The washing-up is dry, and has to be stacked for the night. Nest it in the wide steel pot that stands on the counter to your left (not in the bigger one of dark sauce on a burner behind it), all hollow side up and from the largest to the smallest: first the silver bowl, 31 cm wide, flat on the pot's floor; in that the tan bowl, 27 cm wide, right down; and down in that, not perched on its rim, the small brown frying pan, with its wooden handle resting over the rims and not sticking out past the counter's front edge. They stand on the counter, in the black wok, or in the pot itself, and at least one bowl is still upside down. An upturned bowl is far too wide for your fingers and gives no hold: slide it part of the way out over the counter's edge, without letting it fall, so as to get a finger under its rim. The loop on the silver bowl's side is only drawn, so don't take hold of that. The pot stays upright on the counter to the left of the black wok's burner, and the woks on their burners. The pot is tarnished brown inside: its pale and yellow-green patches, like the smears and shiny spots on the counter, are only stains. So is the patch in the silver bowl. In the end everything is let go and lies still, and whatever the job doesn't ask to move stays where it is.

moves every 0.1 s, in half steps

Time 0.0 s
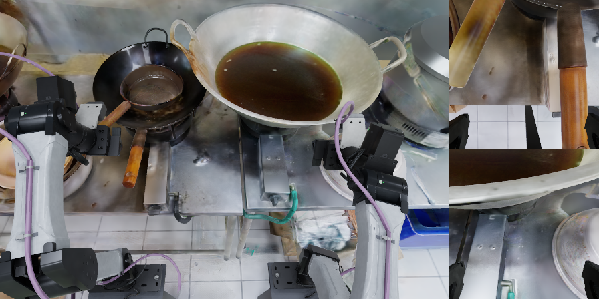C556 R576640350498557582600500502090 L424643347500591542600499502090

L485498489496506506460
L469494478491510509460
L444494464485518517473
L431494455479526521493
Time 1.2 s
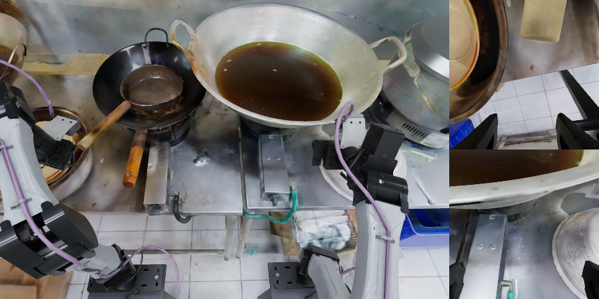C556 R576640350498557582600500502090 L399649338492597522596513477045

L431532515485532511500
L428532521487532509500
L428536527489534509500
L428536531491534509500
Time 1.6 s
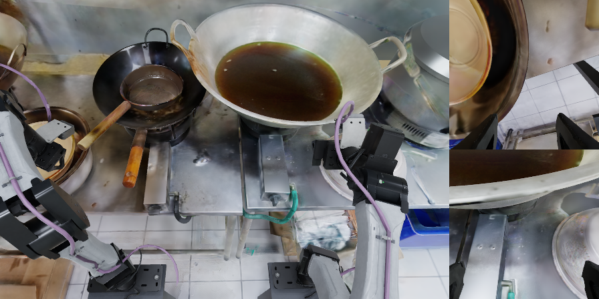C556 R576640350498557582600500502090 L388655341492599515592514463045

L430536531493534508500
L430538531493536508500
L432540529493536508500
L440536526493534508500
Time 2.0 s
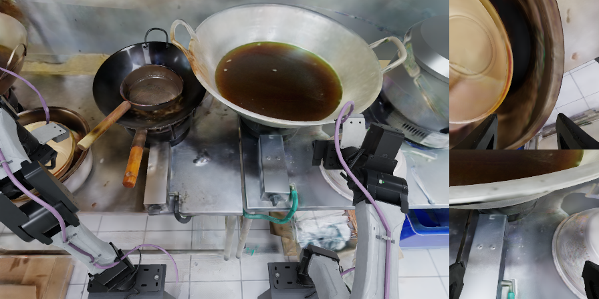C556 R576640350498557582600500502090 L376664347491599512583514447045

L459524519494526506500
L467520512494522504500
L471518508494520502500
L474520502494518500500
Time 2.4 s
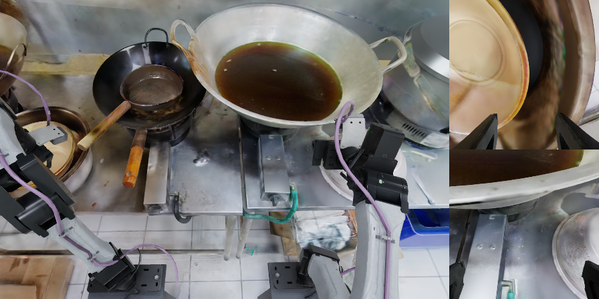C556 R576640350498557582600500502090 L371668349490599511577514438045

L478522502494516500500
L482518501494512500500
L486514501494512500500
L486512501494510500500
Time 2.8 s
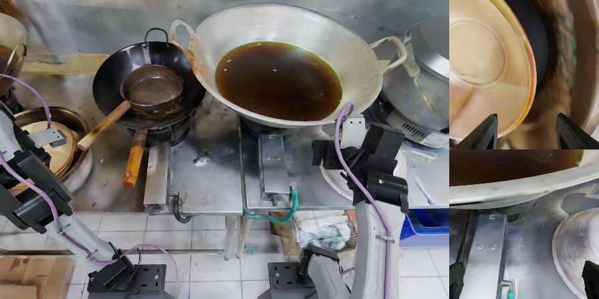C556 R576640350498557582600500502090 L368671350490599509573514433045

L486512501494508500500
L486512501494508498500
L490510499496506498500
L494506498496504498500
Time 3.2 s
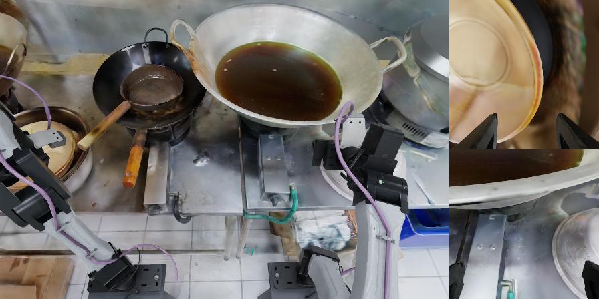C556 R576640350498557582600500502090 L366673351490599508570513430045

L498502494
L500502494
L500502494
L500502494
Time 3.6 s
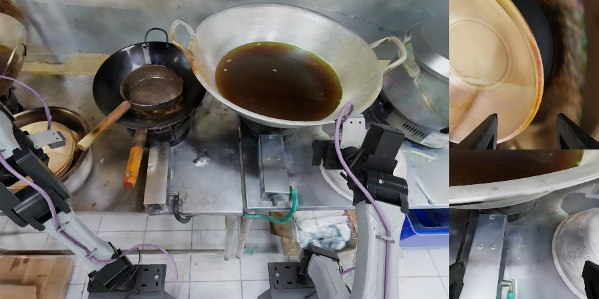C556 R576640350498557582600500502090 L365673351489599508570513430045

L500502494
L502502494
L504500496
L504500496
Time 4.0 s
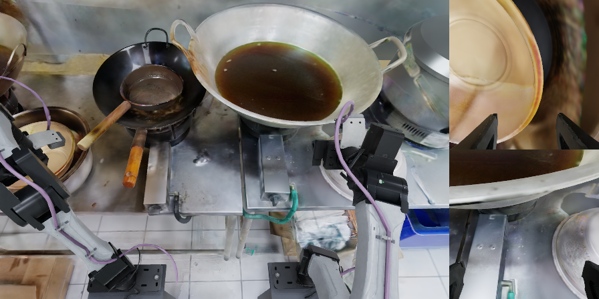C556 R576640350498557582600500502090 L365673350490599508570512430045

hold
hold
hold
hold
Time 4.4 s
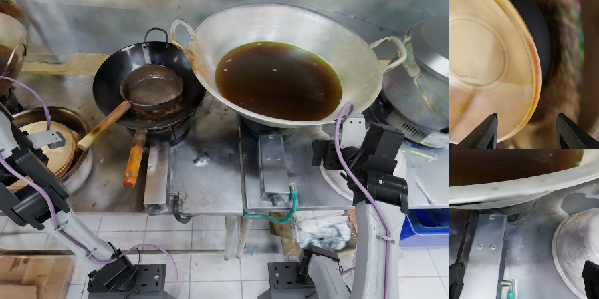C556 R576640350498557582600500502090 L366673350491599507570511429045

hold
L500520502500498498500
L500540504500496496500
L498568504500494494500
L498588506500494494500
L495570510502494496500
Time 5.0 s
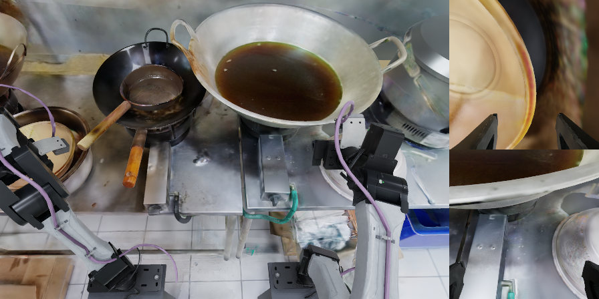C556 R576640350498557582600500502090 L366682349494600504571507430045

L493558516506494498500
L491548519508496501500
L493550516508496501500
L497540512506496498500
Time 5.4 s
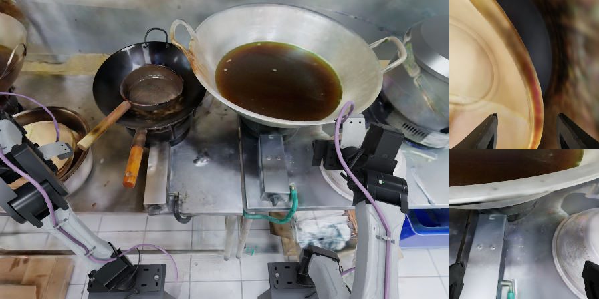C556 R576640350498557582600500502090 L365689350494600504571508430045

L497536510504496498500
L497530510506496500500
L499532508
L502534506
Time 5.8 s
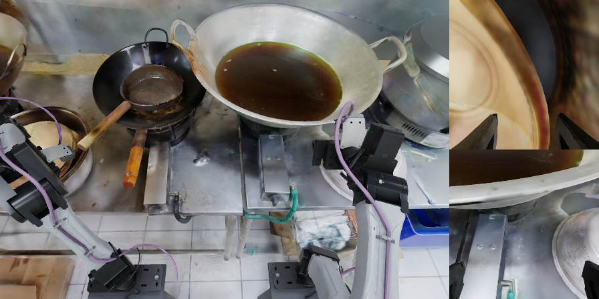C556 R576640350498557582600500502090 L365693351493600505571508430045

L499530508
L500528506
L502530506
L504526504
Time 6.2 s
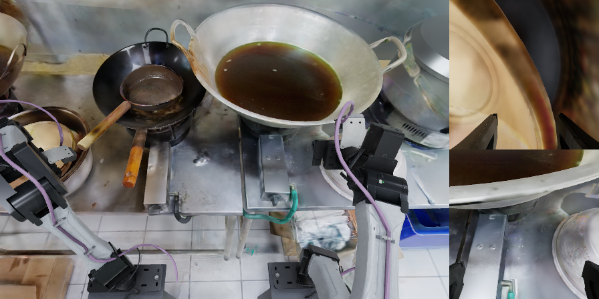C556 R576640350498557582600500502090 L364696351493600506571509431045

L504520504
L504514502
L504512502
L506512502
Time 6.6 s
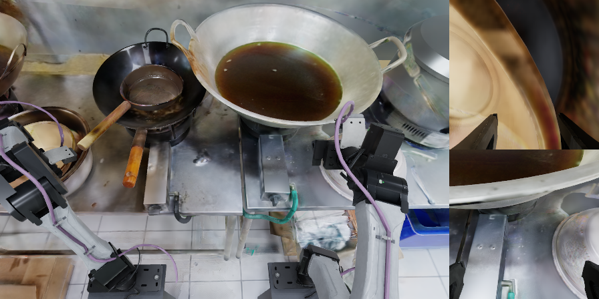C556 R576640350498557582600500502090 L364697351493600506571510431045

L506510502
L506508500
L504506502
hold
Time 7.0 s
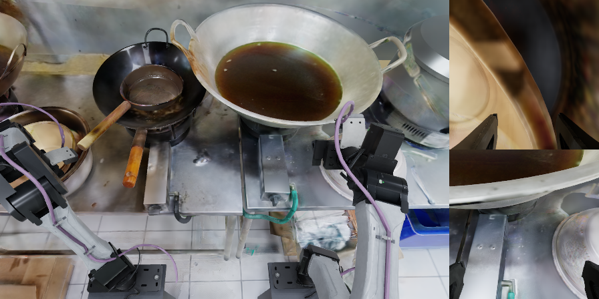C556 R576640350498557582600500502090 L365698351494600507572509432045

hold
hold
hold
hold
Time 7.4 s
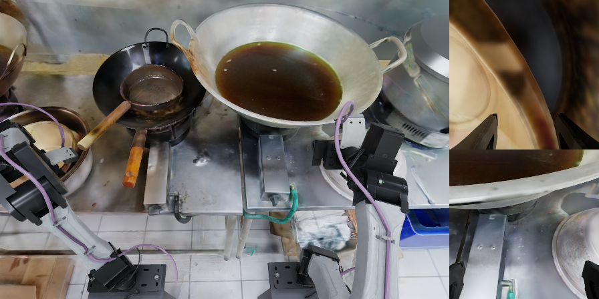C556 R576640350498557582600500502090 L365698352494600507573509432045

R522510502492500499500 L500500500498500500460
R544520503484500497500 L500500500498500500460
R565522511478498498500 L500500500500500500475
R571514517478494498500 L507504492496502498476
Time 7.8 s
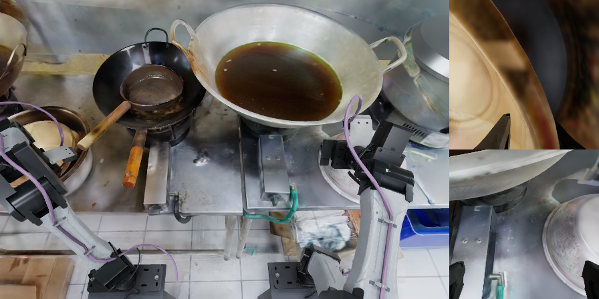C556 R583644351502564577600500498090 L364698353492599509573512432025

R565504519482488499500 L505504492498502498476
R561502522486486499500 L504504494500502500490
R558498524490484501500 L502504496
R562498528490484501500 L502504498502502502490
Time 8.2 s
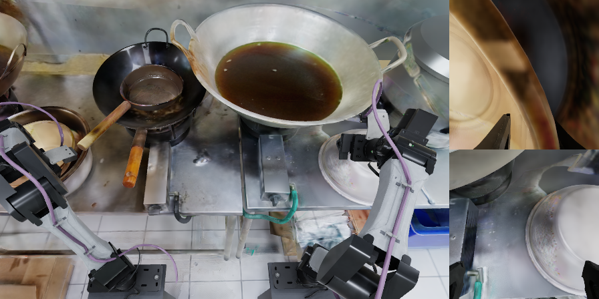C556 R598648356501573569600500498090 L363698353492599509573512433025

R539496521494486502500 L502502498
R539498523496484504500 L500496498504500506490
R540502525498484506500 L500490498505500508490
R562504534497486508500 L498484500509500511490
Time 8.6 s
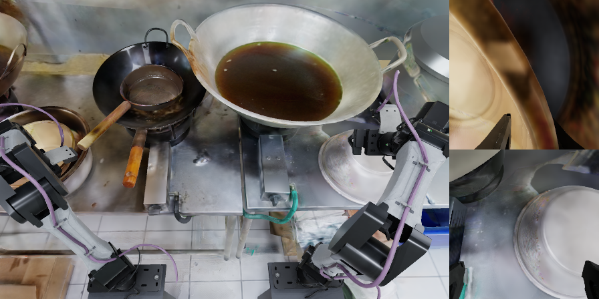C556 R608649361498575566600501501090 L363698353489599512572516433023

R542506525498488506500 L498484498507500509490
R536510527500486506500 L498470498509500513490
R536510531500484506500 L500456498513500515490
R551514542499484508500 L500442498517500519490
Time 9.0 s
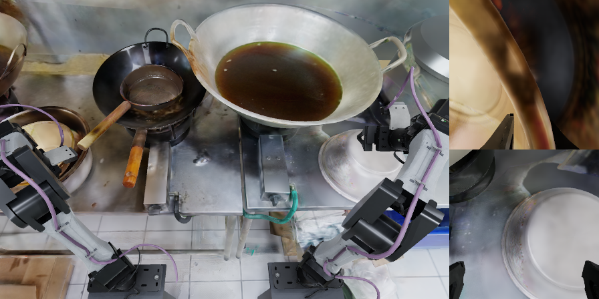C556 R617652366495577564600502505090 L363695353484597517572523434018

R538514533499486508500 L500450498513500515482
R530522532499484508500 L504446494509500513485
R526524536501484508500 L504424496511500515485
R539528551501482508500 L509402493513500517485
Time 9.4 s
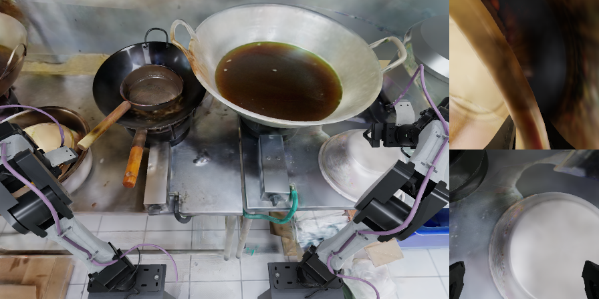C556 R625657372491578562599504510090 L365693351483597517571524434016

R528526536501486508500 L504404498515500517490
R521530540500486506500 L506390500515500519490
R515532543500484506500 L506376504517500519490
R524534560502482504500 L503358508520502523490
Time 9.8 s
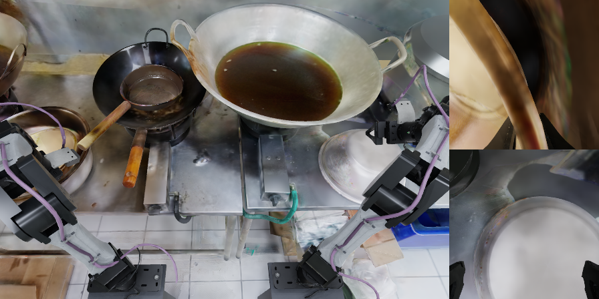C556 R632663379488579561599504515090 L372688345488598512572517433016

R513532545502486506500 L491364519524500526490
R499538546500484506500 L478378529528500530490
R490536555500482504500 L467398536528498530490
R493536570502480502500 L461408539528498530490
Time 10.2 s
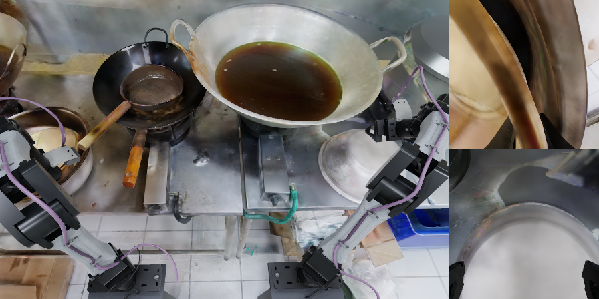C556 R636669387485579560598503520090 L374683343489599511572516432016

R488534555500484504500 L461410541528498530490
R483534543498486504500 L461410541528498530490
R482526535498488502500 L461416539528498530490
R483518537500488500500 L465430536526498526490
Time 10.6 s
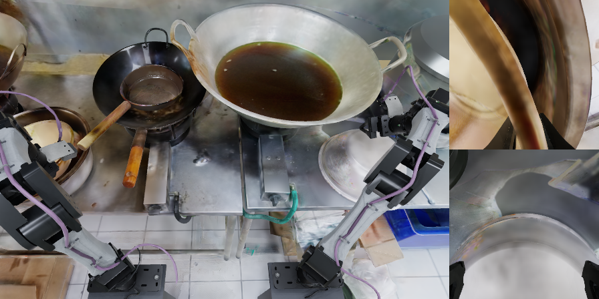C556 R635674395483579559597503525090 L373676345483597516571523434016

R484520533500488500500 L470454528521500521490
R486522527498490500500 L476480522513500513490
R488522521498492502500 L483498517506500506490
R491518519498494502500 L489504509
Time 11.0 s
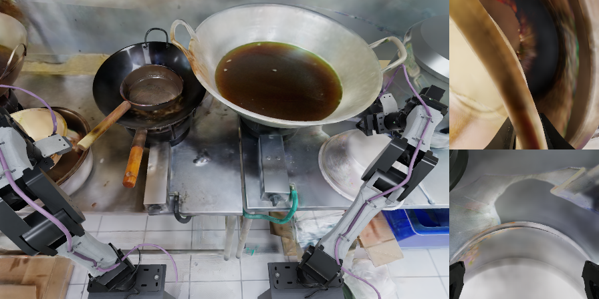C556 R634676399482579559596501528090 L370671347476595523569533436016

R491518517498494500500 L493506508
R489518517496494500500 L494506506
R489518517496492500500 L496508504
R491516513498494502500 L498508504
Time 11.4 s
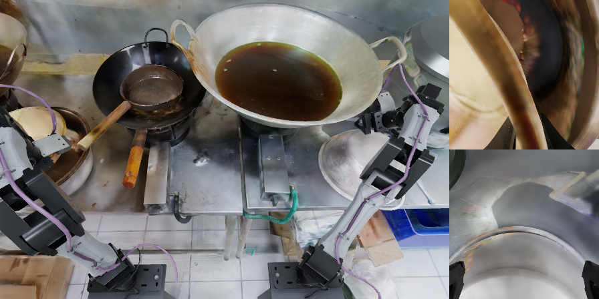C556 R634677402482579559595499530090 L370671348475594524569534436016

R490514505496494504500 L500508502
R490514499496496504500 L500508500
R490514499496496504500 L500506500
R490514499496496504500
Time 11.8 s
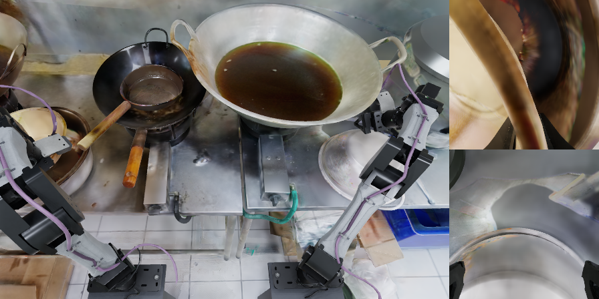C556 R634677403482579559595499530090 L369672348476594523569533436016

R490514499496496504500
R490512499496496504500
R490508499
R492502499
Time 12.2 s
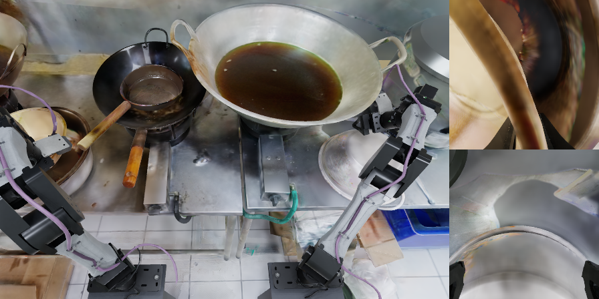C556 R633679402480580557595501532090 L369672348476594523569533436016

R496496500
R500496500
R500496500
R500496502
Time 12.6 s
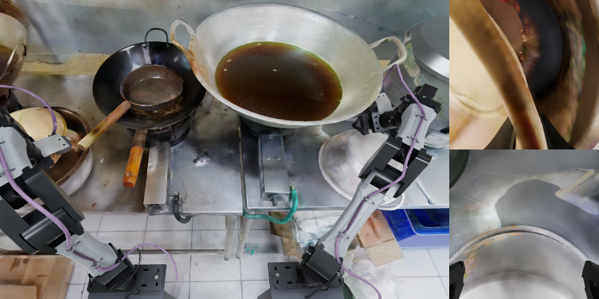C556 R633679402480580557595501532090 L369672348476594523569533436016

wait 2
R495516518502502500500 L511478489502498498490
R488534535502504500500 L521454479506498496490
R485554543502506500500 L532430468508496495490
R483576541498508502500 L545410461513496493490
R490584533496510502500 L551396455517494493490
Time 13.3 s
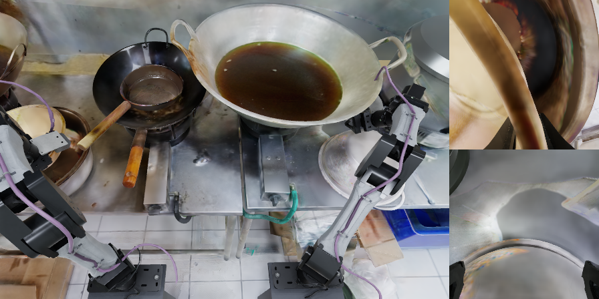C556 R629685408479579558595501533090 L372665346478594525570533437015

R504564522498510500500 L543416461514494495490
R516548505498510498500 L547422463512496495490
R521538491500510498500 L551428465513496493490
R521540481500508498500 L557422464513498493490
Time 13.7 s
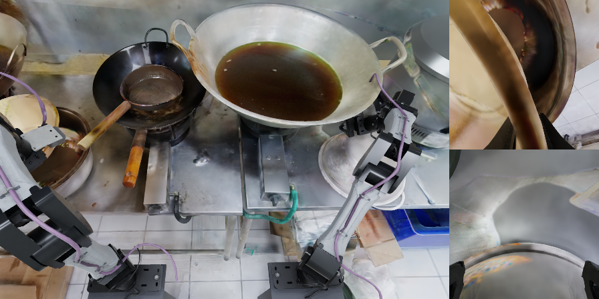C556 R628692410479579558595502532090 L377653342477593530571537440015

R517528485500506498500 L550434469512498495490
R524518470496508496500 L552424476516502501490
R533520454494508496500 L555422484520504503490
R542520439492508495500 L559414490522506506490
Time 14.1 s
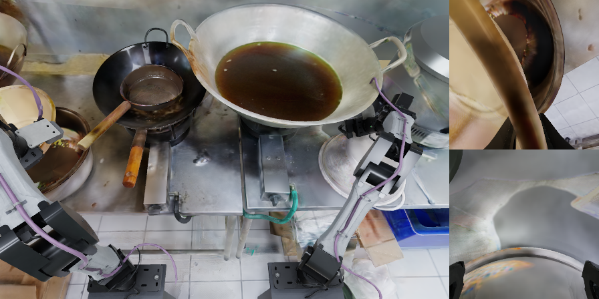C556 R628693409478577560595501532090 L382643339475590535570542442015

R542522443490508497500 L551432494520506503490
R545522437490508497500 L554432506520512507490
R545522433488506497500 L557434514519516509490
R543524429488504497500 L561432520519520511490
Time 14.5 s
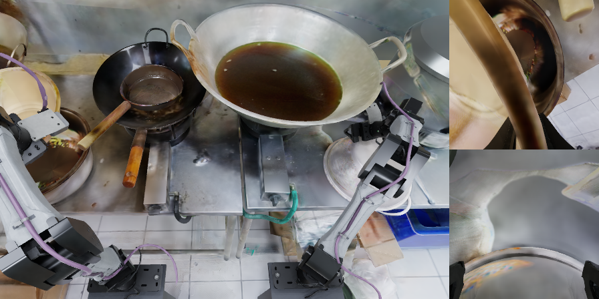C556 R633692405479576562595501531090 L389633342474586544564549441015

R548524421488506497500 L569430521521526516490
R548524415488506497500 L573432519521530517490
R544524421486506497500 L567442515517528515490
R543526423486504497500 L571450511515532515490
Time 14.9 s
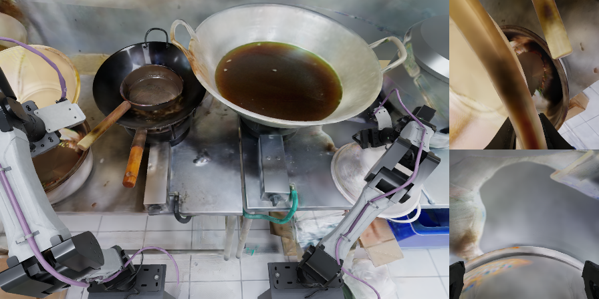C556 R639692398480575563595500530090 L400625346477581554552557436015

R540526421486504497500 L574458507513534515490
R533526426486502497500 L568468503511530513490
R531526430486504497500 L575470495509534511490
R527526436486504499500 L577474491509536511490
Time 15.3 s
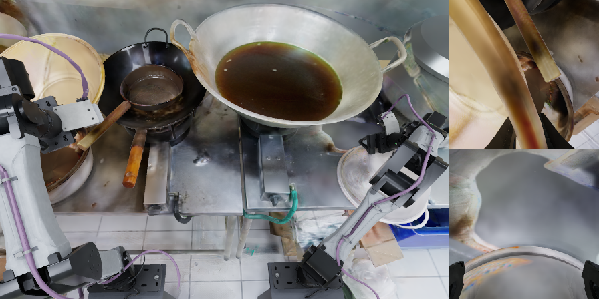C556 R643692393480575563595500531090 L412622347483579559537560430015

R520526441486504499500 L567478491507532511490
R516516449484504499500 L573482483507536509490
R511508457484504499500 L576486477507538509490
R511504461484506499500 L566490477508532507490
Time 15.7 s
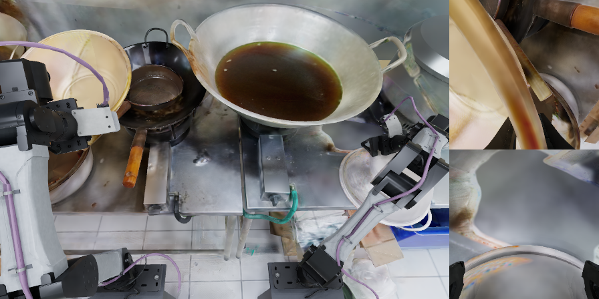C556 R644692390480575562595500531090 L424620345492578562521562425015

R512478465486506497500 L570496469506536506490
R514450469490508497500 L571506463502536504490
R514442473492508497500 L562512468500534502490
R526426468501506492500 L563516462498534502490
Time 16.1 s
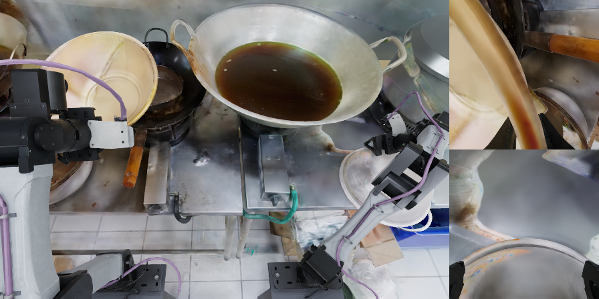C556 R645689388480578560595501530090 L434619340501577564506564423015

R535418460507504486500 L561518460498536502490
R539414457511504485500 L559518460498534502490
R552410447516502479500 L557520456498536500490
R556408444520500473500 L553522456498534500490
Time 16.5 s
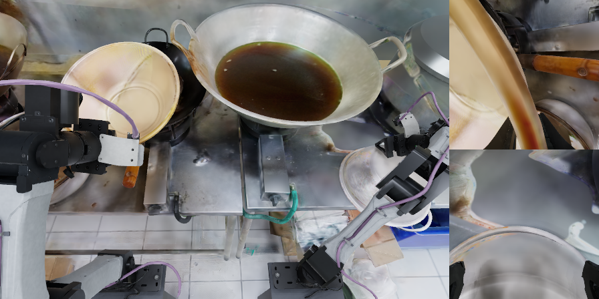C556 R650682383484577562596497528090 L442621334510578561492562422015

R558412440524498472500 L555526454496536500490
R539430457520498477500 L542522467496526498490
R539446455520498477500 L538524467496526498490
R542458451518496475500 L536528466494526498490
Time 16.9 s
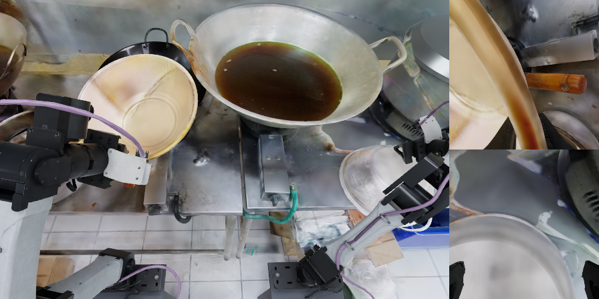C556 R660674375494573568595484526090 L449623328518580558479561423015

R548458441520496473500 L543532459494532500490
R541458453518498475500 L534526466494526498490
R544454447520498471500 L534530466494528498490
R542454445520496469500 L534536466492528497490
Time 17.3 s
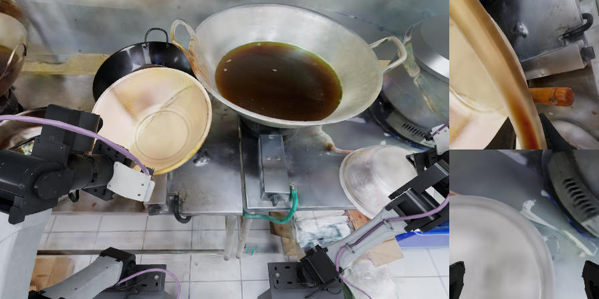C556 R667673366500569573593473525090 L454626321525582552467558425015

R549456435522496465500 L541544461490532499490
R538458451518496471500 L534534470492528497490
R538462445518496469500 L534542472490528499490
R534462442520496465500 L536550474490528501490
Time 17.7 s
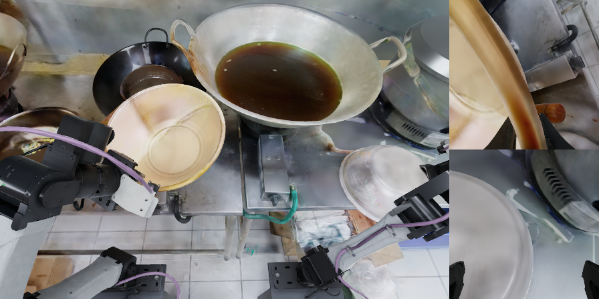C556 R674672356507563577589461523090 L458632316530584545455554428015

R535464430521496463500 L540560473488532503490
R536466420523496460500 L545570483486532503490
R540468417523496456500 L546576497488528503490
R529472424523494456500 L550578503488524503490
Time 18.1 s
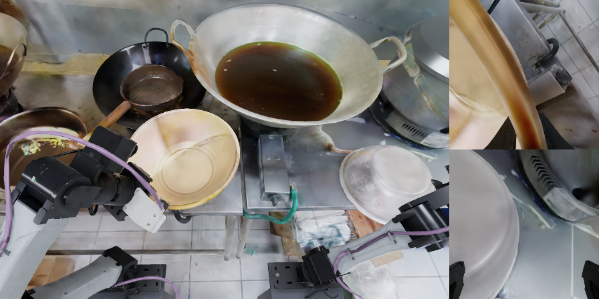C556 R680673343516555582583448519090 L463643312531590532442544432015

R519480431521494455500 L551578516490520503490
R511484435521492455500 L548580525492514503490
R505488434519494455500 L546584535492510503490
R505478452517494461500 L536566529494506502490
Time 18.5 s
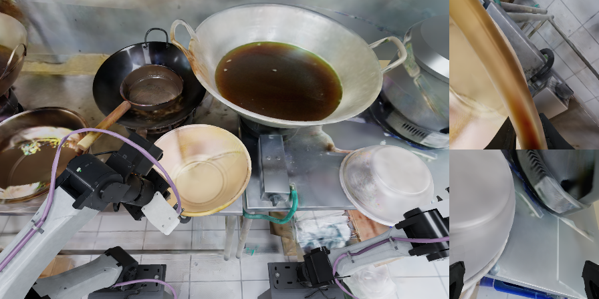C556 R682678332522546586575435515090 L469655315528593523434537434015

R499486454515494461500 L532564532496504502490
R491494451515494459500 L531566538498500500490
R482510441515494459500 L533580544498500502490
R488502449512496467500 L526568534
